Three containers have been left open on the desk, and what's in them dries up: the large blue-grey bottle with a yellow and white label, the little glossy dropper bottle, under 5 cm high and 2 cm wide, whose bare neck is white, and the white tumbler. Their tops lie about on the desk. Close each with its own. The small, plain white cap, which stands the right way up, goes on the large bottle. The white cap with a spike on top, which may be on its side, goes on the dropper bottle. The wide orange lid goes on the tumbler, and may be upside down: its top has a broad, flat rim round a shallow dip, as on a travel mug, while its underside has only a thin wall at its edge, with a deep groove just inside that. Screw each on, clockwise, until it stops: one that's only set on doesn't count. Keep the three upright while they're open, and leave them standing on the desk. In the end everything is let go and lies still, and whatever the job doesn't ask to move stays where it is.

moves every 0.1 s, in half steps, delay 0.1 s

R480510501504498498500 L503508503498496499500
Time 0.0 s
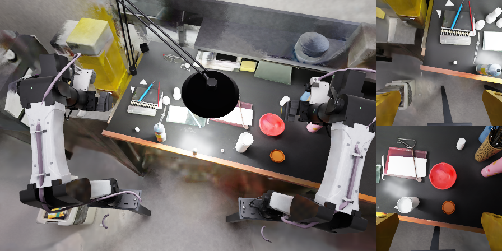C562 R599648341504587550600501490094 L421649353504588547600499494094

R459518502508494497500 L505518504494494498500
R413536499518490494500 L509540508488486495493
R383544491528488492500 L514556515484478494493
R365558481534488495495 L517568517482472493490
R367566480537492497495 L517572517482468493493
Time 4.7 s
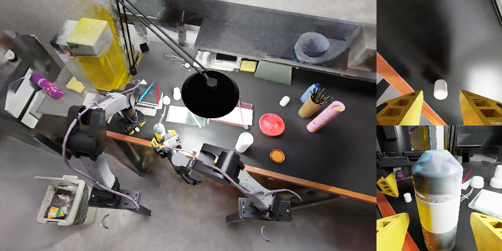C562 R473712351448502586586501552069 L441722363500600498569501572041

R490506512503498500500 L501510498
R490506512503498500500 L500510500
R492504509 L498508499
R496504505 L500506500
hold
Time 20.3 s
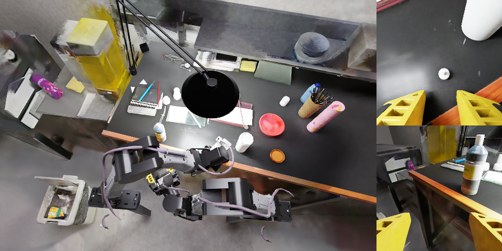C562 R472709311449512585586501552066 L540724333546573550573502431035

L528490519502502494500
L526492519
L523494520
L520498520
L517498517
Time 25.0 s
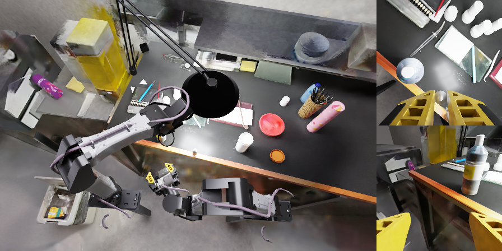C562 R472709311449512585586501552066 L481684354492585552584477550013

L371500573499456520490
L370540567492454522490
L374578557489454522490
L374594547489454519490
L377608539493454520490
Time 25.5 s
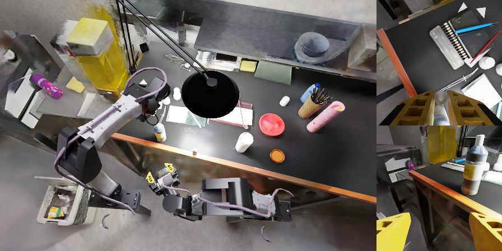C562 R472709311449512585586501552066 L453687367466585541564489576013

L377618532493454523490
L380624528498456527490
L379624530501460530490
L393610526504468532490
L405598521502476534490
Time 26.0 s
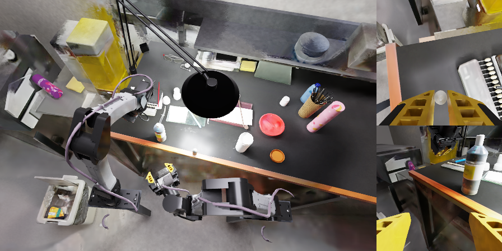C562 R472709311449512585586501552066 L428711376445580526540498592013

L438570510503486527490
L462552501501492520490
L481530497501496514490
L490524496499498510490
L491518495499498507490
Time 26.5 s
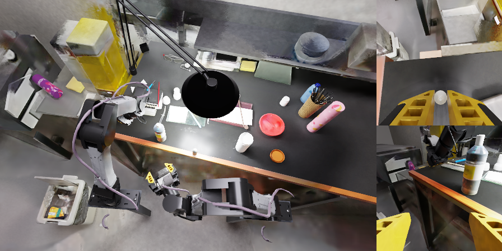C562 R472709311449512585586501552066 L419722379435573522533500594013

L492516493499498507490
L494514495
L492514493
L495514493
L495514493
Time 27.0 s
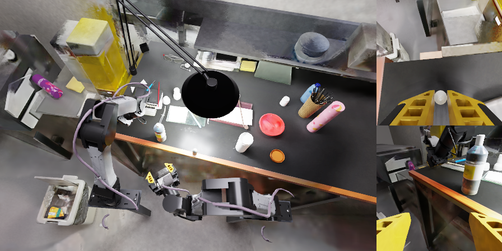C562 R472709311449512585586501552066 L418723379434572522533501595013

L497512495
L500506497
hold
hold
hold
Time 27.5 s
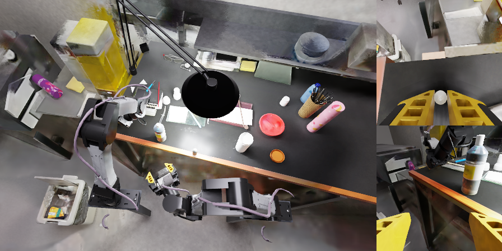C562 R472709311449512585586501552066 L417724378432570521532502595013

hold
L500502500500500497514
L500502500498500499513
L501502498498502499510
hold
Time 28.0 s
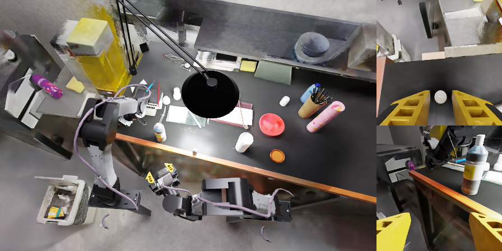C562 R472709311449512585586501552066 L417724378432570521531501595024

hold
hold
L508492499
L514484496
R499500502 L529460491500502497509
R497500503 L546436490502504494509
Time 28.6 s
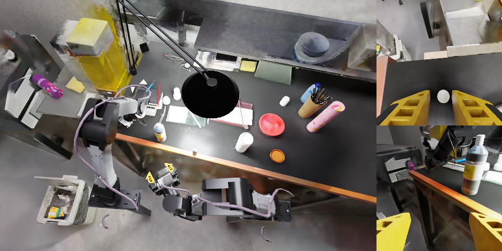C562 R472709311449512585586501552066 L417725377432570519532505595026

R493500508 L570396489506514484506
R490502512501502498500 L586362492509522474500
R484504518 L599346480509530465500
R482504521501504498500 L608348467504538461500
R483502525501504498494 L616360452500546463500
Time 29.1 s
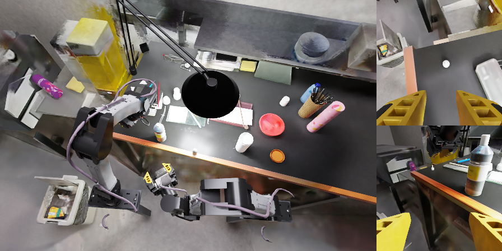C562 R469709311448511585585501552066 L430706368441577522544508589033

R485502532501506498494 L622368444500550463500
R487502534500506497494 L630384435499554465500
R486502535500506497500 L635396429498556466500
R484500534 L640430420492560469500
R484500534500506500500 L644458413486560470500
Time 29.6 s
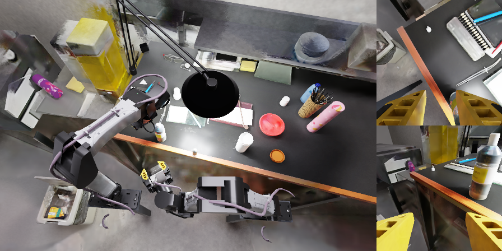C562 R464710314450512586586501551059 L455685355466587535573501568033

R485502532500506500494 L638502411478556476500
R487502534500506500494 L633530414476552479500
R487502534500506500495 L621556425475548486500
R488502532 L613582434473544495500
R488502532 L605588443475546502500
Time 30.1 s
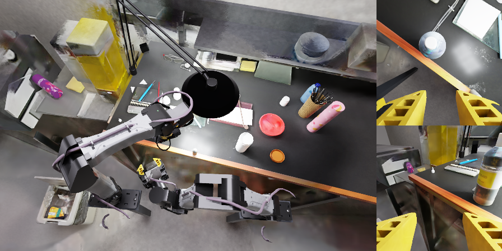C562 R460710318451512587587501549052 L482689339489594533593497537033

R488502532 L607580453479548503500
R488502532501504498500 L611558466487552502500
R488502532 L618540480493554499500
R492502528503504497495 L604512492497546495500
R497502524501504496495 L579498497500536494500
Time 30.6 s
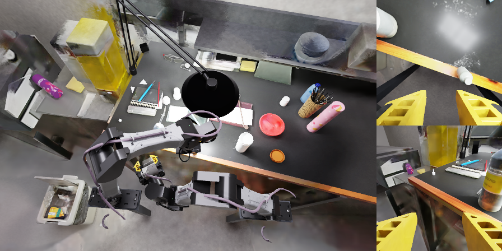C562 R456710321452511587588502548050 L503705332494597525600504507033

R501502520 L547490498500522494500
R503500518 L531488498500514494500
R506500518 L521486497500508494500
R506500518 L520486499500506494500
R506500518 L520488499500504494500
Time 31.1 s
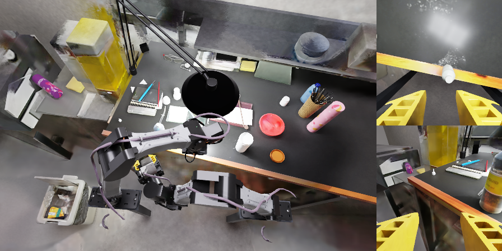C562 R456710322452512587588501548047 L509706332497597526600504497033

R504500514 L520488499500504494500
R502500507 L515490497500504494500
L508496497
L504498498
hold
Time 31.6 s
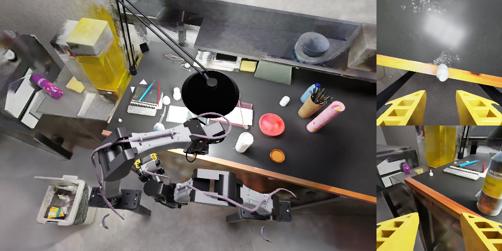C562 R456710324454512588588500547047 L511705332499597525600502495033

hold
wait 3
L500506503
L502516504
L499528504
L492538503
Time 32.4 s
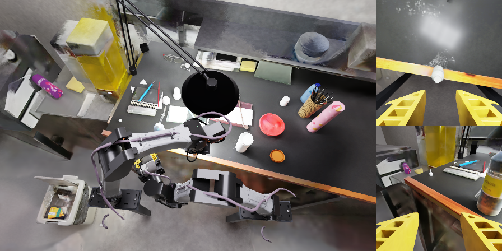C562 R456710324454512588588500547047 L513705333503596527600499494033

L483546501496500507500
L479546500495498509500
L480540499495498509500
L482538500495498509500
L482538500495498509500
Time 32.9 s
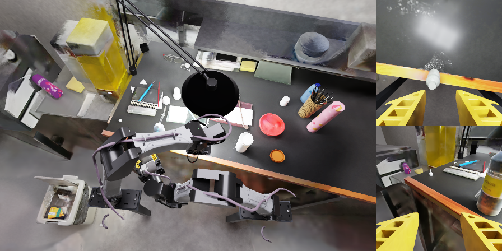C562 R456710324454512588588500547047 L514709333504596527600498493033

L480540501498498509500
L479534500498498509500
L477528499496498510500
L479524500498498509500
L479522500496498507500
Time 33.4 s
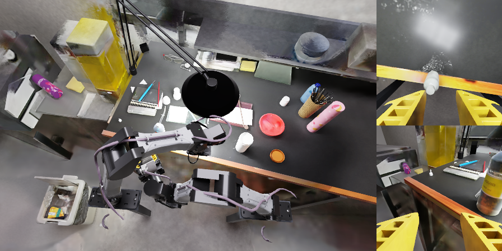C562 R456710324454512588588500547047 L515711333504596527600498493033

L479520500496498507500
L479520500498498509500
L483516501498498506500
L486512504
L492506503
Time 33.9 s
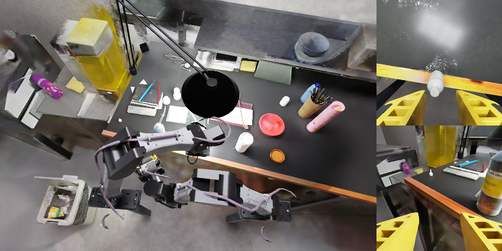C562 R456710324454512588588500547047 L513713333501597525600501494033

L496502502
hold
hold
hold
hold
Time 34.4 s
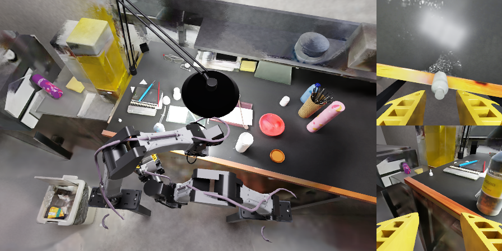C562 R456710324454512588588500547047 L512714333500597525600501494034

L500500503
L496500505
L496500505
hold
L502496501500500500474
L502496501500500500474
L502496501501500498488
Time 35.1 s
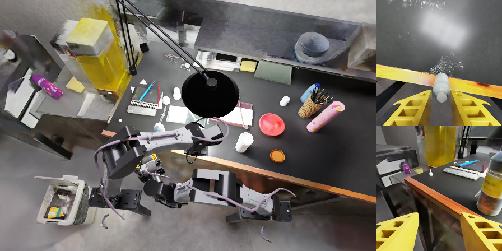C562 R456710324454512588588500547047 L511715334500597525600502494015

L502496501
L502496501
L502496501
L502488501
L502478501
R497500503 L485458503501490498500
R496500507 L472438505503482497500
R490500518500502500500 L446418514504460493500
R486500525 L425404522508442488500
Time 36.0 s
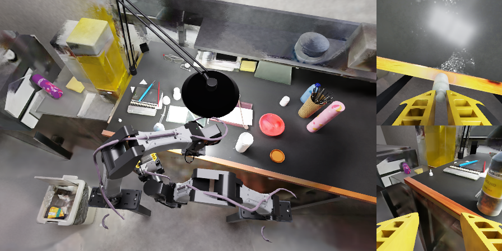C562 R456710325454512588589500546047 L506713333494597522600507498010

R481498531502504501500 L419390530512434486500
R480498533 L420390531512434489500
R478498531500502500500 L442382540511448491500
R478498531 L467368553510462488500
R478496531500502500500 L478358568512478486500
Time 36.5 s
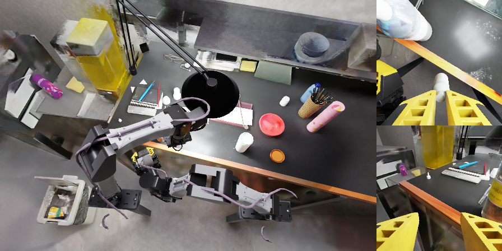C562 R452710331456512589590500544047 L489694338486597519594507533010

R477496533 L477360575510490488500
R476498534501502498500 L454388587508500494500
R474498539501502498500 L434418594504508498500
R475498542501504498500 L405466592500508503500
R475496542 L390494585500508503500
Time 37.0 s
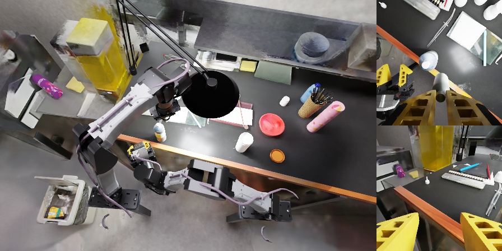C562 R448710338458512590591500542047 L480670353489597523591500542010

R476496543 L383534565499506502500
R477496541503502500500 L380564547496506502500
R480498541 L384584521496506499500
R484500539501504498500 L393592511497506497500
R490500539 L407598494498508499500
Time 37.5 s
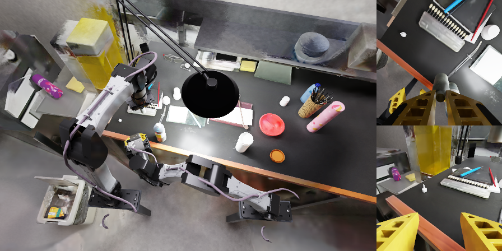C562 R443709348461511592592500539047 L451684370486597522588502547010

R494498537 L420600489498508499500
R496496529502502501500 L445572481500508497500
R496498520 L463544484500506497500
R496500507 L489508491504506495500
R496502502 L500490497505506497500
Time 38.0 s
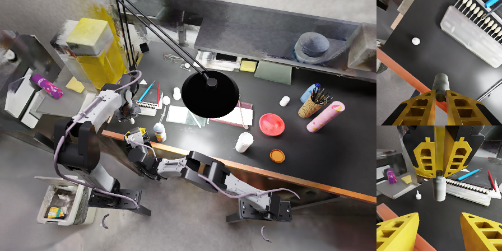C562 R442709355464511592593500537047 L436704369486597519588504546010

L506484500505504497500
L504482501507502495500
L504484501507502495500
L504484501507502495500
L503486500
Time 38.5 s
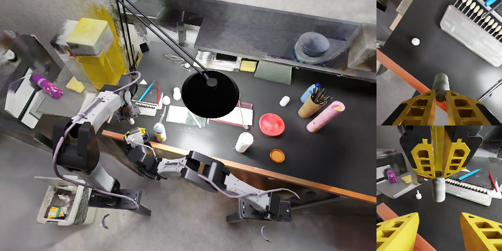C562 R442709355463511592593500537047 L436703368487597520589503545010

L503494500
hold
hold
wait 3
R496500510504500501500
R493500520509500502500
